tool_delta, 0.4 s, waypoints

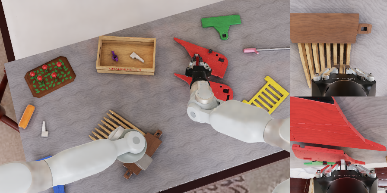R 194 1338 625, 3 51 86, -100 0 4, 12. L -115 1359 282, -25 95 19, -60 0 -80, 15. Camera 1458, 0 95 33, 100 0 0

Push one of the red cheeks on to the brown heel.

R476500488500499500488 L500501501500500500499
